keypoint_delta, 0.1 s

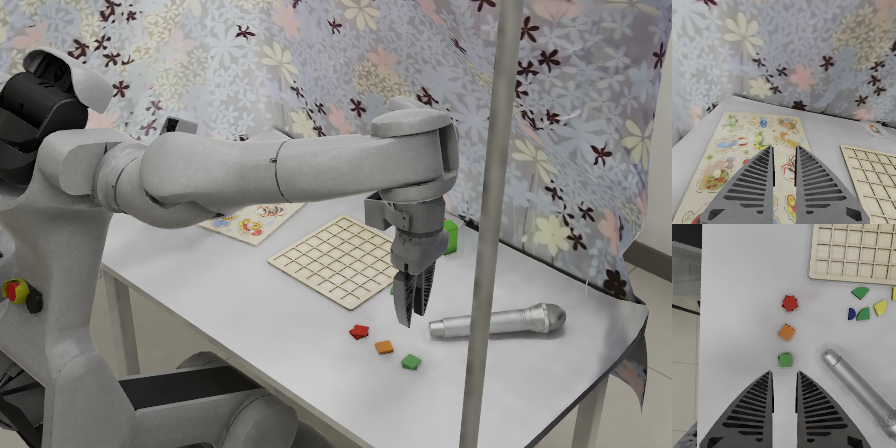R 126 1121 1376, -1 100 0, 63 1 78, 31. L -200 1128 1827, 60 47 65, 78 -16 -61, 28. Camera 1235, 0 57 82, 100 0 0

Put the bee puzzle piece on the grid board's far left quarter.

R502492500504500504499499496 L526509526502505496496502503
